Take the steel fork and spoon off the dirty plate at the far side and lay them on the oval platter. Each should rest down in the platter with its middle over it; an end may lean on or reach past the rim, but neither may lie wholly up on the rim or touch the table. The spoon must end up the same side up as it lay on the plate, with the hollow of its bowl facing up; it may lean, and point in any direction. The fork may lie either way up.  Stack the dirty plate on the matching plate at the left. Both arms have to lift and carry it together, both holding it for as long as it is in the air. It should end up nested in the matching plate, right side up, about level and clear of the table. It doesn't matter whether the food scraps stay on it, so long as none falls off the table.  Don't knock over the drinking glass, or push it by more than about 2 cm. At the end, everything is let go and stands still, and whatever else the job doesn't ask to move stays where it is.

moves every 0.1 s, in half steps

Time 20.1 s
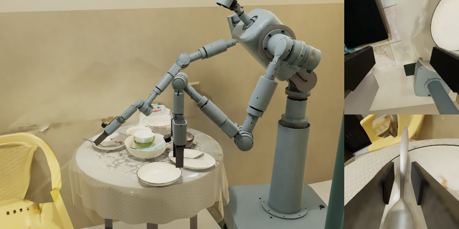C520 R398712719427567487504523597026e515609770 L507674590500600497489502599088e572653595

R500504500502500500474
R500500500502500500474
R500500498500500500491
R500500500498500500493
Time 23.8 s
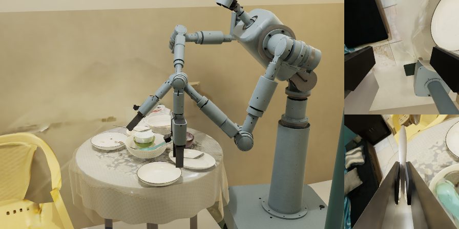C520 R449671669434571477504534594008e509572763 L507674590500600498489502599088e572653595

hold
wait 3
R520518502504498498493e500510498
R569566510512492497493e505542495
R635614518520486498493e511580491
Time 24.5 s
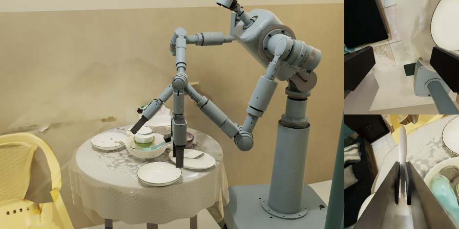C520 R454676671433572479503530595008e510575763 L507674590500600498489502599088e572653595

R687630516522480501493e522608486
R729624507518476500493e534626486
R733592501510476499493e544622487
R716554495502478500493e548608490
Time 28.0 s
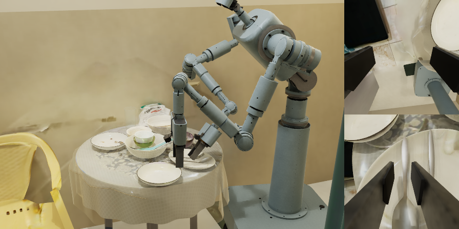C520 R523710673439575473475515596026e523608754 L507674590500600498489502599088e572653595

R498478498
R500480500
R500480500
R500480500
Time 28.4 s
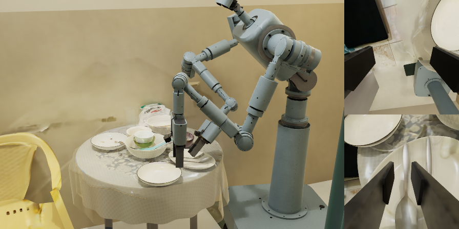C520 R524705673439575473475515596026e522605754 L507674590500600498489502599088e572653595

R498488500
hold
hold
hold
R496500498500498500500e498494500
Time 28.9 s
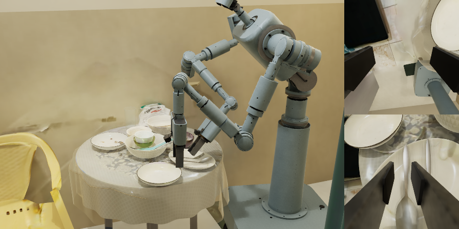C520 R523704673439575473475515596026e521604754 L507674590500600498489502599088e572653595

R483498494502492502500e492478499
R461496491504486502500e482456498
R441492491508482503500e476434499
R424484493510478503500e474418499
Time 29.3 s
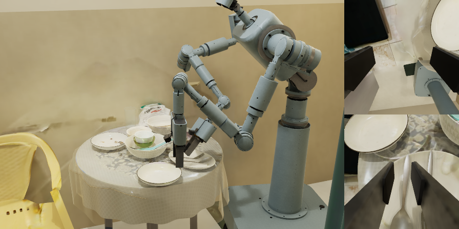C520 R515703671442575468464511593026e518593754 L507674590500600498489502599088e572653595

R410476493510474503500e474400501
R402468498512472503500e478390501
R393454505513474506500e486380502
R394442510512476503500e494380503
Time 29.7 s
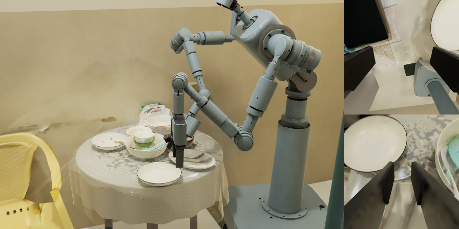C520 R496697671449578464445503583026e514571754 L507674590500600498489502599088e572653595

R396432514512476503500e501378506
R397422520511478505500e509382505
R409418519509482505500e517392506
R421418519508486503500e519406506
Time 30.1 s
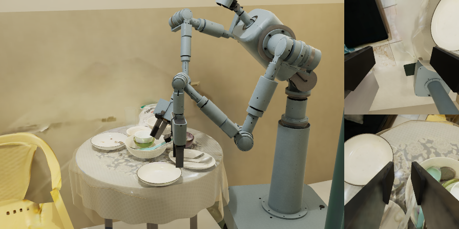C520 R477682674454580462432496574026e516548755 L507674590500600498489502599088e572653595

R438426517506488503500e519422506
R456444513504492502500e518444504
R475466509e512468501
R490486503e504488500
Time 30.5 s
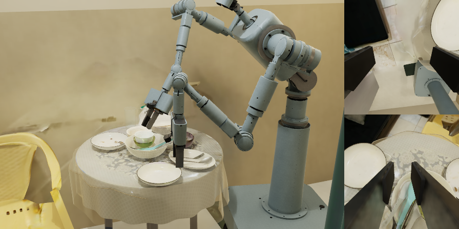C520 R469671676454580461429493570026e519537756 L507674590500600498489502599088e572653595

R496496500
hold
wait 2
R493506507502502498500e500500498
R470522531503508494500e494510503
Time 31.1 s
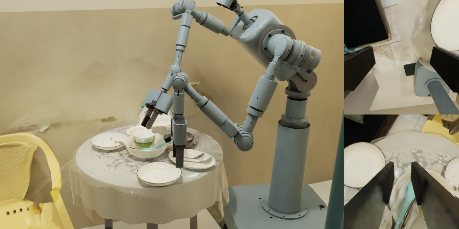C520 R467673678455581463430494571026e518538756 L507674590500600498489502599088e572653595

R439540559501516488500e482524514
R417556587500524484500e473536521
R401564607498530482500e469548527
R391572624494532481500e464558534
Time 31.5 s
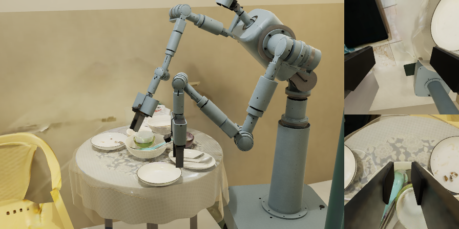C520 R449685697460586470444503582026e513545761 L507674590500600498489502599088e572653595

R384570633490532483500e463566540
R382566643488530486500e467570536
R383554641485528492500e469572541
R391544636482524498500e473572545
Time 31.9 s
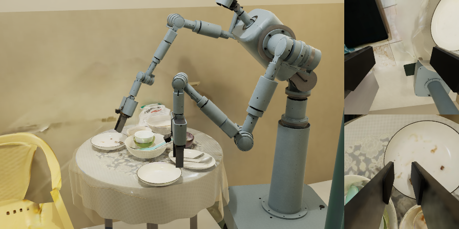C520 R424697725461586468462517591026e506560769 L507674590500600498489502599088e572653595

R403530625483518504500e479568542
R415516609485514506500e484560536
R431510592489510509500e488552531
R449504573491506507500e493540525
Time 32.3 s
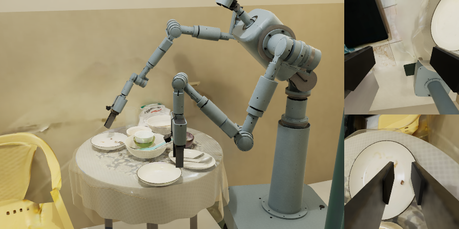C520 R408700745454581463470525592026e503571776 L507674590500600498489502599088e572653595

R473502539496502504500e496522516
R488502517e499508506
hold
hold
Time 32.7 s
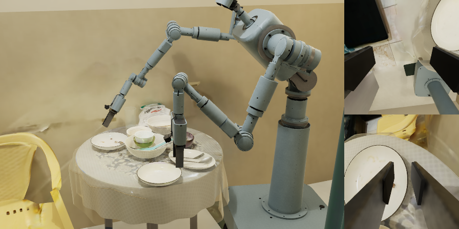C520 R404700751453580462470526592026e502575778 L507674590500600498489502599088e572653595

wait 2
R502510500
R502522502
R504528502
R504528500
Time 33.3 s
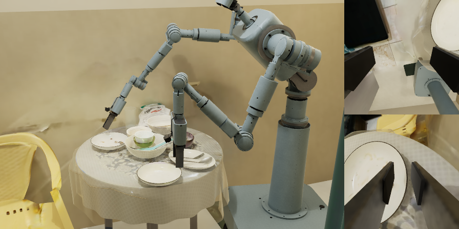C520 R405704751453579462470526592026e503578779 L507674590500600498489502599088e572653595

R504526500502500502500
R504528502
R504524498
R502520496
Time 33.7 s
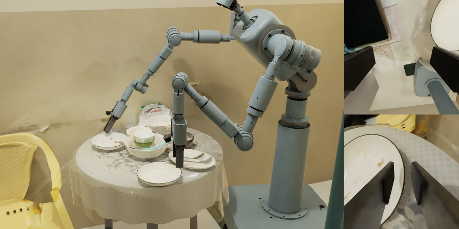C520 R406709751452579462470525592026e503583779 L507674590500600498489502599088e572653595

R502516496
R502512496
R500508498
R500508498
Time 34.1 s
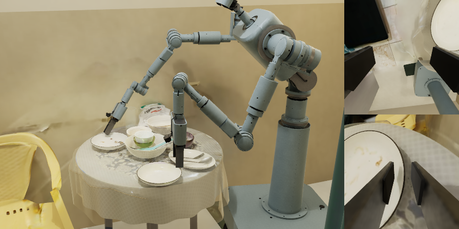C520 R406711750452579462470525592026e503585779 L507674590500600498489502599088e572653595

R500504498500502500495
R500500500500502500495
R500500498500500500489
R500500500500500500489
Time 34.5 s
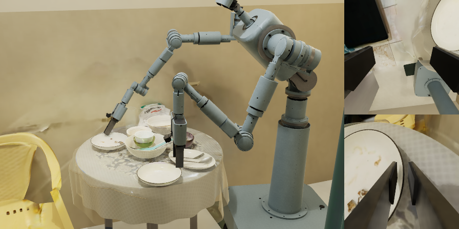C520 R406712751452579463471525592016e504586779 L507674590500600498489502599088e572653595

R500500500500500500491
R500500500500500500493
R500500500500500500495
R500500500500500500495
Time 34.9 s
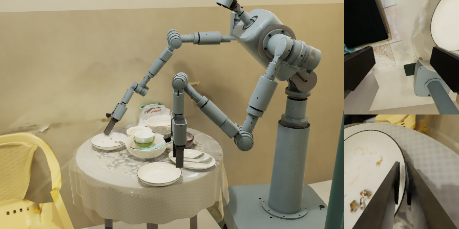C520 R406712750452579462471526592008e504586779 L507674590500600498489502599088e572653595

R500500500500500500495
R500500500500500500505
R500500496
R503500490
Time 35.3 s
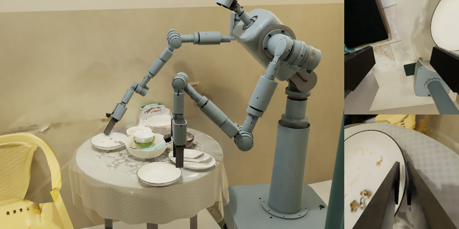C520 R406712750451579463471526592008e504586778 L507674590500600498489502599088e572653595

R502500484500502500500
R500500480
R501500476500502500500
R501502478
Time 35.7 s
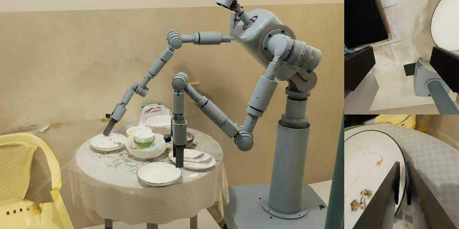C520 R405712746451579464473526593008e504586776 L507674590500600498489502599088e572653595

R503502478500502500500
R502500480
R502500486
R500500486500502500500
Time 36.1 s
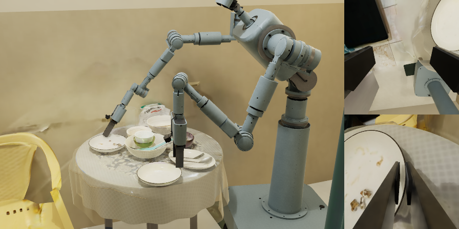C520 R406712743450579464474526593008e505586774 L507674590500600498489502599088e572653595

R502502484
R502502486
R501500488
R502500486500502500500
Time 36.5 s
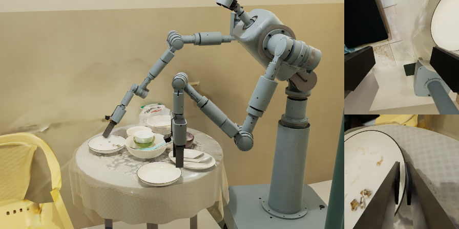C520 R406712740450579465476526593007e506586772 L507674590500600498489502599088e572653595

R501502488
R501502488e497498506
R501500490e497496510
R503500490
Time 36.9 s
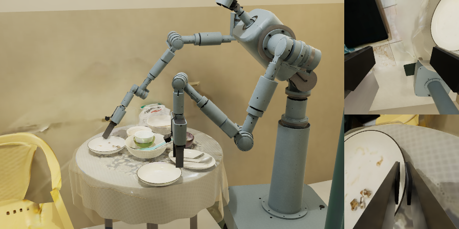C520 R406712737450579465477526594007e506586772 L507674590500600498489502599088e572653595

R503500492
R501500492502502500500
R501500494
R501500492
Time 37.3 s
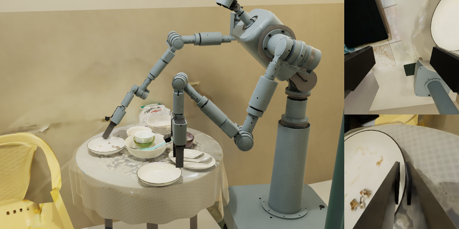C520 R406712736449579466478526594008e506586772 L507674590500600498489502599088e572653595

R501500494
R502500496e497498512
R502502496e497500512
R501502494
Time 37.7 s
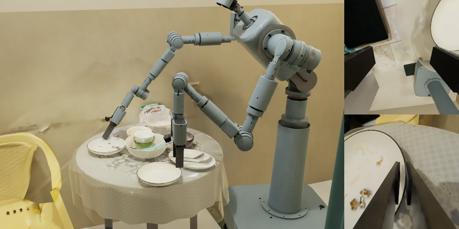C520 R406712735449579466478526594007e506586772 L507674590500600498489502599088e572653595

R500502496
R503500494
R503500494
R501500494
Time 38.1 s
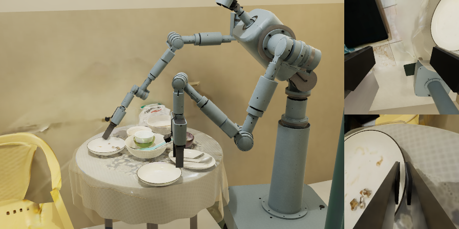C520 R406712734449579466478526594007e506586772 L507674590500600498489502599088e572653595

R500500496500500500500
R503502494
R503502494
Re497498510
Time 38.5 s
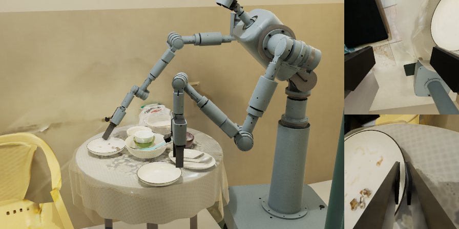C520 R406712733449579466479526594007e506586772 L507674590500600498489502599088e572653595

Re497498512
hold
hold
hold
L496502502e500500502
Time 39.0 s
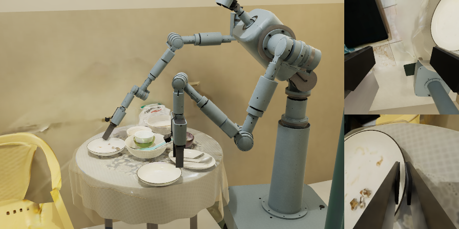C520 R407712733449579466479526594007e506586773 L507674590500600498489502599088e572653595

L483508504500496504500e500500504
L469514510499490506500e497500508
L454522515497486508500e494500513
L439528519497482512500e494500517
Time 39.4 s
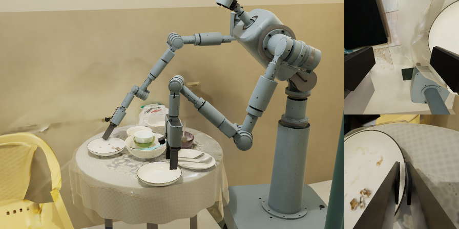C520 R407712733449579466478526594007e506586773 L499678592494600496480503598088e572653597

L427534524496480514500e494500519
L418538527496478516500e491500523
L410542532496476520500e491500527
L403544537495476522500e491500529
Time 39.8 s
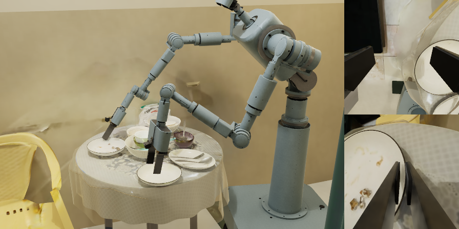C520 R407712733449579466478526594007e506586773 L480686598481598490463502593088e570653602

L398542544495478524500e490498533
L393538550497480528500e490498533
L394538558498482530500e490498535
L397534566500486532500e492498535
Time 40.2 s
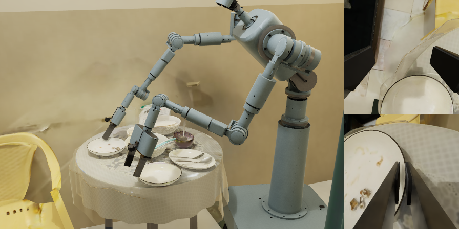C520 R407712733449579466478526594007e506586773 L456694608461591484449494586088e567652609

L400530577500490532500e490496537
L409526586502492530500e488494537
L414520597506496531500e488492535
L421514607508502531500e490492535
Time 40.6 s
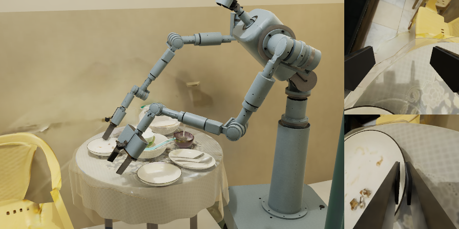C520 R407712733449579466478526594007e506586773 L435699628440579484449477583088e565651616

L432512615511506529500e492492535
L443510622513510526500e492492535
L457510622514512522500e492492531
L468506621514512522500e493492529
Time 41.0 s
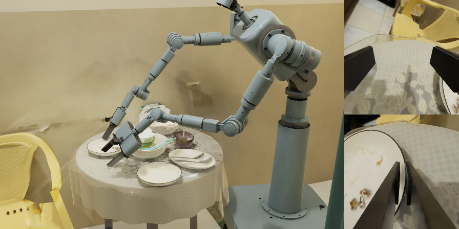C520 R407712733449579466478526594007e506586773 L423701653425566497461460583088e564650623

L478506614514514518500e495494526
L488506603512514514500e495494524
L495506590511512509500e496494520
L499506574509512507500e496494516
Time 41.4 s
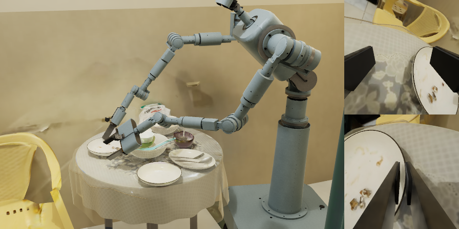C520 R407712733449579466478526594007e506586773 L421702674419558510473449582088e563649628

L500504554505510505500e499496512
L501502528504504502500e499498508
L501500512e500500502
hold
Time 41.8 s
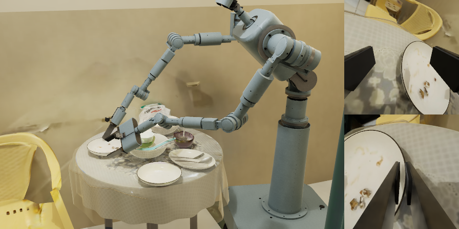C520 R407712733449579466478526594007e506586773 L421702680419556514477446581088e562648629

hold
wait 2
L500504504500500500495
L499510506500500500495
L497514508500500500492
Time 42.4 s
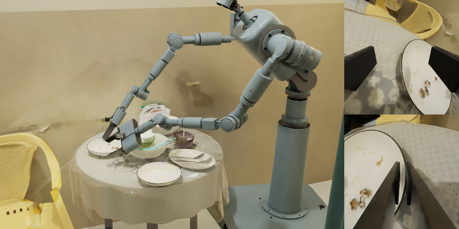C520 R407712733449579466478526594007e506586773 L421704681419556514477446581082e562648630

L497514508502500500492e485492492
L497512508502500500492e485492488
L495512505500502500492
L497512506500500498492
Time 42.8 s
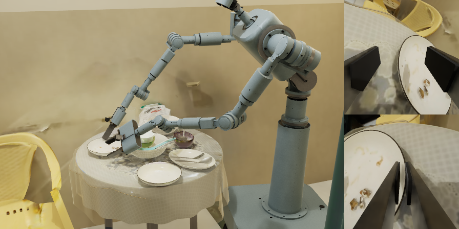C520 R407712733449579466478526594007e506586773 L420706684419556516477445580069e560646630

L497512508500500500492
L497512510502500500492
Re497498512 L497516510500500500492
Re497498512 L497512510500500500492e484488498
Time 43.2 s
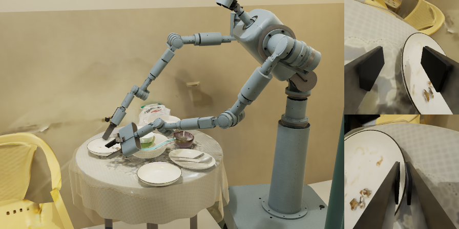C520 R407712733449579466478526594007e505586774 L420710685419556515477445580057e558644631

L499512508500500500492e485488494
L498506504498500500492
L498504502500500500492
L498502502500500500492
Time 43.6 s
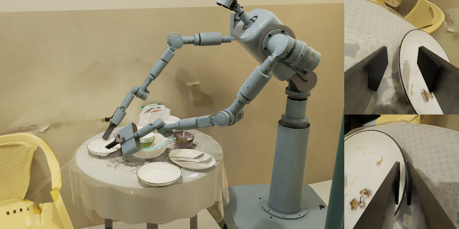C520 R407712733449579466478526594007e505586774 L419711686419556516477445580044e556643631

L500502500500500500492
L500498502500500500492
L500500500500500500492
L500498500500500500492
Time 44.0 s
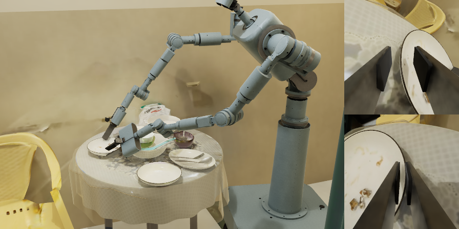C520 R407712733449579466478526594007e505586774 L419711686419556515477445580034e556643631

L500500500500500500492
L500500500500500500492
L500500498500500500492
L500500500500500500492
